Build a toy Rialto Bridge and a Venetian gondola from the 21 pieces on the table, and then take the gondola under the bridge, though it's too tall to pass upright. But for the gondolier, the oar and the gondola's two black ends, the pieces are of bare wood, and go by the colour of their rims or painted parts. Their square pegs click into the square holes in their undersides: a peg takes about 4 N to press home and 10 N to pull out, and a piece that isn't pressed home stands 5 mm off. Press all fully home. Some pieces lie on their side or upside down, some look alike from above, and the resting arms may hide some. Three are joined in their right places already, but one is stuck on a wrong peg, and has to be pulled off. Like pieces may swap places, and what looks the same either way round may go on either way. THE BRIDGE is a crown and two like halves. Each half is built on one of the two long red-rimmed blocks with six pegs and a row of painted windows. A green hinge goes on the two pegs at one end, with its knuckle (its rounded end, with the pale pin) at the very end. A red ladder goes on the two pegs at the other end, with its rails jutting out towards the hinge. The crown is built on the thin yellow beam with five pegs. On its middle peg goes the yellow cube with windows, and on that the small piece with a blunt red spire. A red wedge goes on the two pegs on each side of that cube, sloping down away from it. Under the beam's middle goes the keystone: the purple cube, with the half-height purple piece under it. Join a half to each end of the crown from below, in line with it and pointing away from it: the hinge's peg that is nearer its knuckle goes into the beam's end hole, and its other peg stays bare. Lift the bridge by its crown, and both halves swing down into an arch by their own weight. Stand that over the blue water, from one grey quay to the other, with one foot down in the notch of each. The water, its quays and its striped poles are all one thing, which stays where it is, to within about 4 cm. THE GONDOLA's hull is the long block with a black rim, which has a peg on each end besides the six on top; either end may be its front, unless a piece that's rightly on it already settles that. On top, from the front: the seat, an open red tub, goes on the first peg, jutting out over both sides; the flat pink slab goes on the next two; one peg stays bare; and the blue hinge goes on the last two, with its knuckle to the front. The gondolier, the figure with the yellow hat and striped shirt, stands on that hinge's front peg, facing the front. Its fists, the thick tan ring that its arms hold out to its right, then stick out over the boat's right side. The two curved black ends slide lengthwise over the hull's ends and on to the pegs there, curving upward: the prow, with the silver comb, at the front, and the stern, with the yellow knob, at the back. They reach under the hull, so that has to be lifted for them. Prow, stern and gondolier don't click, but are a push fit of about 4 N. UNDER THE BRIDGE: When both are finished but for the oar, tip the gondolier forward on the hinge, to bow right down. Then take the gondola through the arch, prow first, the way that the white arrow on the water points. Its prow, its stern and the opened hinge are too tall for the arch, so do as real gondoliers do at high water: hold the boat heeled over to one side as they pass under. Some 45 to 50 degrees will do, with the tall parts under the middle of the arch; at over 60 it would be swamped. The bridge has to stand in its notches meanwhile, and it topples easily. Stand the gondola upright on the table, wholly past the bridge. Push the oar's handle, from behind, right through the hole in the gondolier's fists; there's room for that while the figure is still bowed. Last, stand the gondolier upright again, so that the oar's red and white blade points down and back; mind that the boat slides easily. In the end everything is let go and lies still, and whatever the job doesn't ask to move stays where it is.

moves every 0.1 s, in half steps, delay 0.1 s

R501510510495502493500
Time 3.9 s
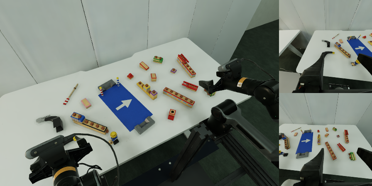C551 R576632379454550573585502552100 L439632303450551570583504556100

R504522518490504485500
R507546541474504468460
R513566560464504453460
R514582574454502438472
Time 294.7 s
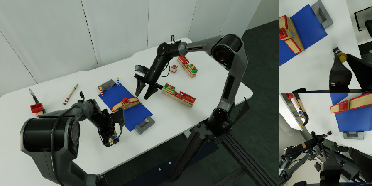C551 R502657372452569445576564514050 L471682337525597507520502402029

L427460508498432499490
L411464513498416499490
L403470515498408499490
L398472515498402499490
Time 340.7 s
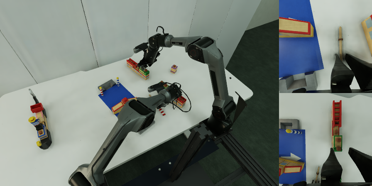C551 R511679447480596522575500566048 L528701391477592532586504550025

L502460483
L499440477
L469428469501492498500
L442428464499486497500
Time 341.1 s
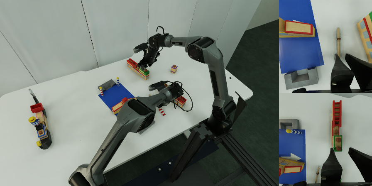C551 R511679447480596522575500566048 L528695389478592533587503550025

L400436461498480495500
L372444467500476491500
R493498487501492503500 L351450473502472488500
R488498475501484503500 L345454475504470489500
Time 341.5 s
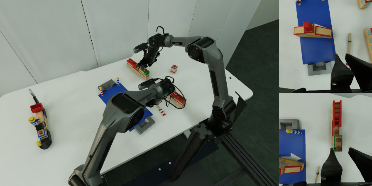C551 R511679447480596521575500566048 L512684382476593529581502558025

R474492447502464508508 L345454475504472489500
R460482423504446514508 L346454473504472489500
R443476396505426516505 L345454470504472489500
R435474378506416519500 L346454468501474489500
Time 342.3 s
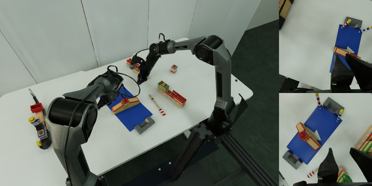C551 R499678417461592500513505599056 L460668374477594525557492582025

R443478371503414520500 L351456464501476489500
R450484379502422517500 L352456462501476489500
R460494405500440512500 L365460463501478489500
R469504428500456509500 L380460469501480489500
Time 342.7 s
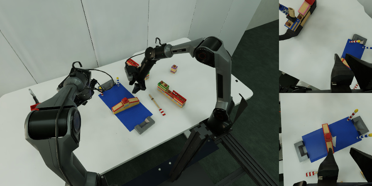C551 R490675398455588484467501595056 L435661369479595523543488589025

R480510457497476505500 L414468478502486492500
R486508476498488504500 L440474485501492494500
R491502488 L469484490
R491498491 L487492495
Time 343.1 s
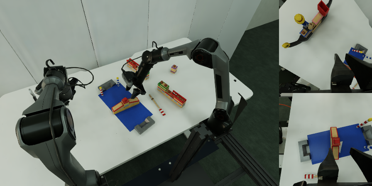C551 R488677391456587477454500589056 L419656365481596521535486593025

R492496493
R492496493
R492496493
R492494493
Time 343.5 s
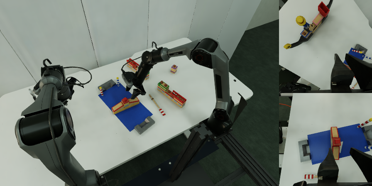C551 R488678391456587477454500589056 L419656365481596521535486593025

R492494493
R494494494
R494494494
R495494497
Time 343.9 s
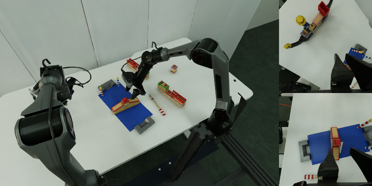C551 R487677391456587477454500589056 L419656365482596521535486593025

R495496497
R495496497
R495496497
R495494497
R495496497
R496496495
R497496496
R497496496
R497496496
R497498496
R497498496
R497498496
R496498498
R498498499
R498498499
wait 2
R499504497
R497508496
R492522493
R489534494
R488548493
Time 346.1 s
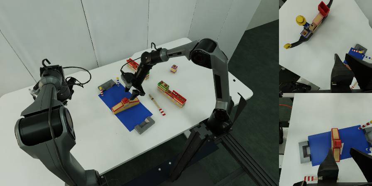C551 R486679390456586476453501588056 L419656365482596521535486593025

R488556493
R486560492
R487562491
R486558492
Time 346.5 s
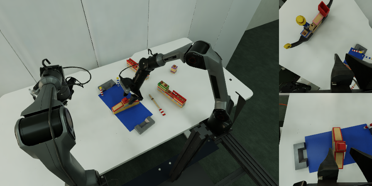C551 R484687389456586476453501588056 L419656365482596521535486593025

R486554492
R489544494
R489534494
R492522498
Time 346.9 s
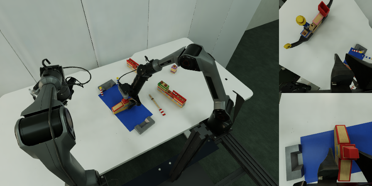C551 R482696387456586475453502588056 L419655365482596521535486593025

R494512499
R495506502502500501460
R496502503502500501460
R496500503502500501460
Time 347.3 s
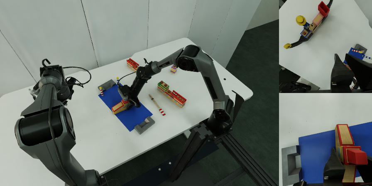C551 R481698387456586476453501588031 L419655365482596521535486593025

R499500502500500500469
R499500502500500500469
R498500504502500501469
R499492506
R499482506
R504464525502508501490
R512446545503514504490
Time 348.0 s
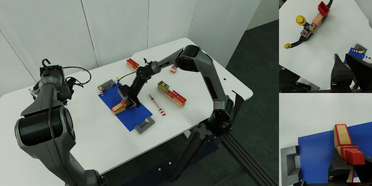C551 R481698387456586476453501588031 L419655365482596521535486593025

R526430578503524504490
R538424610503532506490
R559430630504540505490
R569436640504544505490
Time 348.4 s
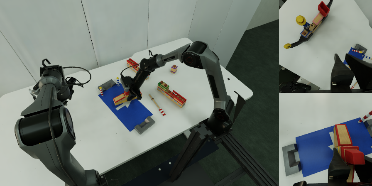C551 R485689398452586482465500594031 L419655365482596521535486593025

R583442641504548502490
R593448635502548501490
R602452626502548501490
R609454621502548501490
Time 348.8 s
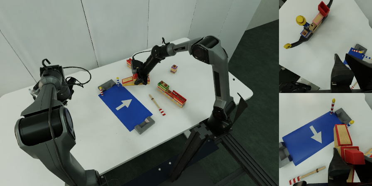C551 R497681421447585497491498600031 L419655365482596521535486593025

R618458614500550500490
R625460609500550500490
R633464598498550499490
R639466592498550499490
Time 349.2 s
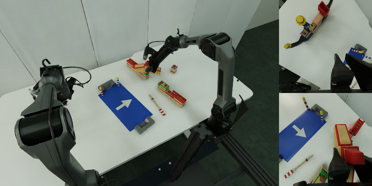C551 R515675441448585512519498598031 L419655365482596521535486593025

R646470582498550499490
R650474575496550498490
R644482563496548498490
R633490552496544498490
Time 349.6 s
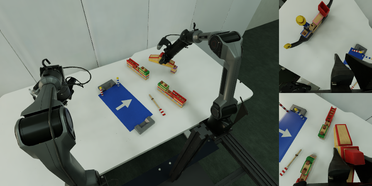C551 R540672456455586525548500588031 L419655365482596521535486593025

R607496538498532499490
R584502525499524497490
R554504514501514498490
R532504508501506498490
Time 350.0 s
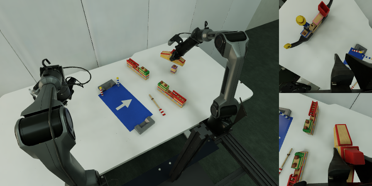C551 R554673461459586529561502580031 L419655365482596521535486593025

R519502506
R513498505
R511498506
R509498505
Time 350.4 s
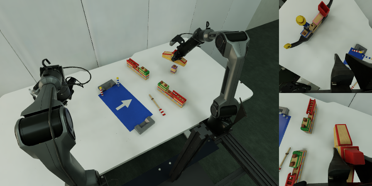C551 R555673461459587529561501580031 L419655365482596521535486593025

R509498505
R511498506
R509498505
R509498505
R509496505
R511496506
R509496505
R509496505
R509496505
R509496505
R509496505
R509498505
R507498504
R505498503
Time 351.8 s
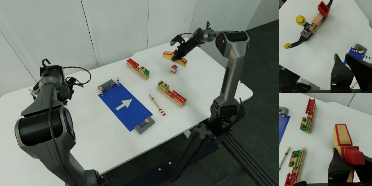C551 R556673461460587530561501579031 L419655365482596521535486593025

R502498501
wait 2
R502496501
R501496503
R501496503
R502496501
R503500499
R504504497
R505512491
R507516488
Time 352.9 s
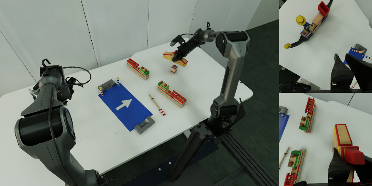C551 R557675461460587530561501579031 L419655365482596521535486593025

R509518487
R509516487
R509514487
R509514487
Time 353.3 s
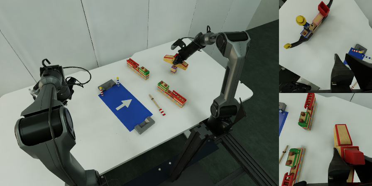C551 R558679458460587529561502579031 L419655365482596521535486593025

R509514487
R509516487502502501490
R508512490
R507508492
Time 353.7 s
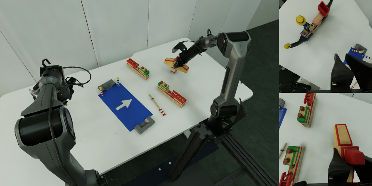C551 R559682455460587529562502579031 L419655365482596521535486593025

R504502497
hold
R500496500
R500494500
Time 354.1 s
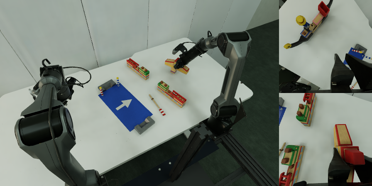C551 R560683455460587530562502578031 L419655365482596521535486593025

R500496500
R500496500
R500494500
R500494500
R500496500
R500496500
R500494500
R500494500
R500494500
R500494500
R500494500
R500496500
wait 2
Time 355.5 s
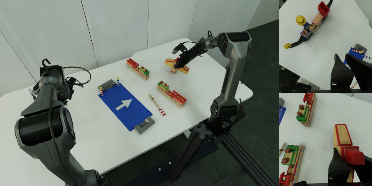C551 R560683455460586530562501578031 L419655365482596521535486593025

hold
R500500504
R499500511
R496500520
R494502531
R494510531
R495514527
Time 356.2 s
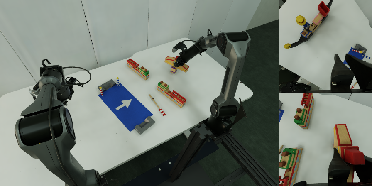C551 R560682459460586533563500578031 L419655365482596521535486593025

R496520511
R496524500494496499490
R499524493494496499490
R499524493494496499490
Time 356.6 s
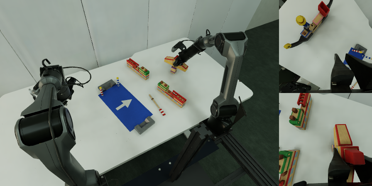C551 R560684461460586532563500577031 L419655365482596521535486593025

R498522495494496499490
R499520497494498499490
R501520498494498499490
R500520500
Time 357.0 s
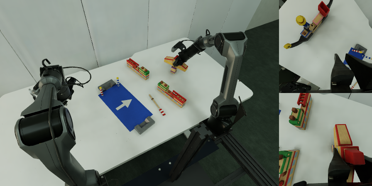C551 R559684462460586532563500578031 L419655365482596521535486593025

R502520501
R502518501496498498490
R504518502
R504514502
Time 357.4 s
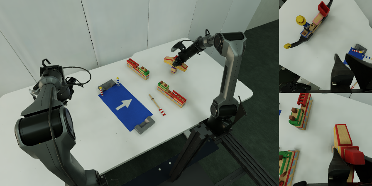C551 R559685462460586530562502578031 L419655365482596521535486593025

R502518496496498498490
R501526489495498497490
R501542478490496497490
R502558467486494497490
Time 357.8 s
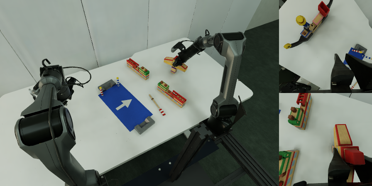C551 R559685462460586530562502578031 L419655365482596521535486593025

R503572456482494495490
R506584444476492494490
R507582442476492494490
R507588438474492493490
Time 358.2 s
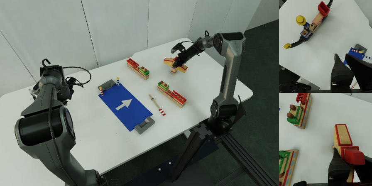C551 R559687461460586530562501579031 L419655365482596521535486593025

R507584442474492493490
R507582442474492493490
R505570450478494495490
R504558463484496496490
R502536480490498497490
R497514496498500499490
R496508498497500501490
R495498504502500501490
R495500504
R496500503
R496502503
R496502503
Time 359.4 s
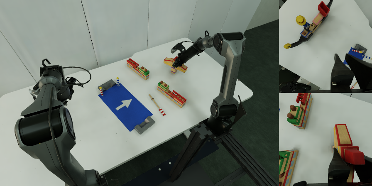C551 R559687462460586531562501578031 L419655365482596521535486593025

R496502503
R496502503
R496502503
R496502503
R497502501
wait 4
R498496499
R496488498
R483476486499504502490
R468464476499506502490
R438456455500510500490
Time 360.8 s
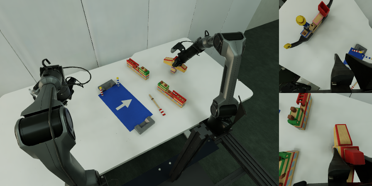C551 R558685461459586531563502577031 L419655365482596521535486593025

R421456441500514500490
R407462433500518500490
R403466431500520500490
R416472441500518500490
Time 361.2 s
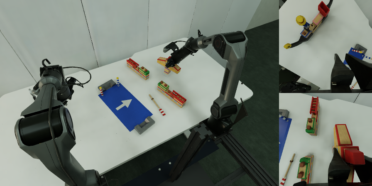C551 R544679452462586533569503572031 L419655365482596521535486593025

R431476451503516499490
R455480469503512499490
R471484482504510500490
R486488492504506500490
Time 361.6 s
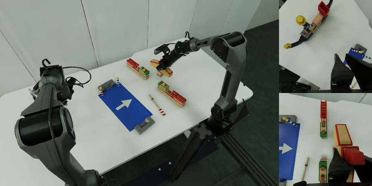C551 R533676443465587535574503567031 L419655365482596521535486593025

R496490500
R501490503
R500490504
R500490504
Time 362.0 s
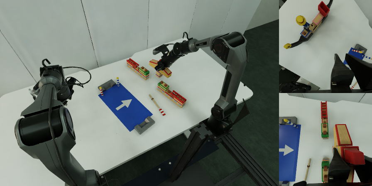C551 R532676442466587536576503565031 L419655365482596521535486593025

R500490504
R500490504
R500490504
R500490504
R500490504
R501492503
R499494502
hold
